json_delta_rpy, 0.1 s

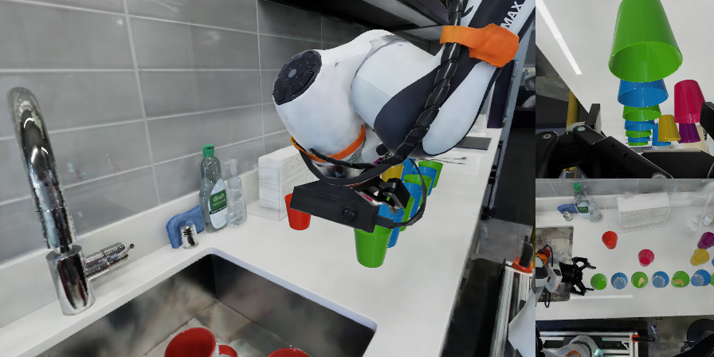R 306 -60 137, -3 -70 -71, 100 -3 0, 88. Camera 103 470 375, 63 -71 -31, -75 -66 -4

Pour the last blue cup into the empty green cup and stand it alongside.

{"arm": {"position": {"x": 13.3, "y": -0.4, "z": -0.2}, "rotation": {"roll": 1.6, "pitch": -0.2, "yaw": -0.2}}}
